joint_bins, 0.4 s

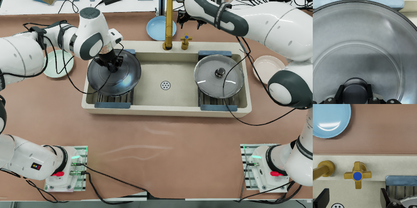R joints 38 34 -8 -71 5 109 32, 626 -128 275, 6 4 -100, -4 -100 -4, 79. L joints -20 3 -9 -128 -1 128 -26, 451 268 187, -2 0 -100, -4 -100 0, 38. Camera -38 30 1035, 32 1 -95, 0 -100 -2

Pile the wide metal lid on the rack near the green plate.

128 129 128 128 128 129 127 224 128 128 128 128 128 128 128 19
